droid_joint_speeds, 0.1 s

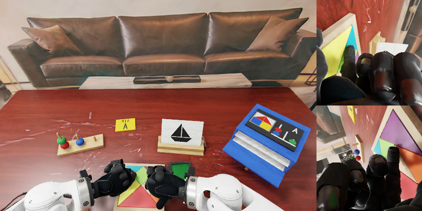R joints -72 -62 39 -77 -135 -4 -40, 435 -10 17, 55 6 -84, -28 -93 -24, 40, tips -60 -128 168, -30 -173 164, -30 -151 102, -14 -149 95, -3 -130 70. L joints 88 -54 -58 -88 134 -10 32, 447 118 21, 51 -3 -86, 41 -87 27, 40, tips -32 129 203, -15 171 193, -1 133 118, 2 131 100, 14 126 83. Camera 165 -9 616, 73 1 -68, 1 -100 0

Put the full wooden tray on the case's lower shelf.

[0.00, 0.03, 0.02, -0.09, 0.02, -0.06, 0.03, 0.58, 0.000, 0.000, 0.000, 0.000, 0.000, 0.000, 0.000, 0.000, 0.000, 0.000, 0.000, 0.000, 0.000, 0.000, 0.000, -0.01, 0.03, -0.02, -0.03, -0.06, -0.04, 0.06, 0.57, 0.000, 0.000, 0.000, 0.000, 0.000, 0.000, 0.000, 0.000, 0.000, 0.000, 0.000, 0.000, 0.000, 0.000, 0.000]
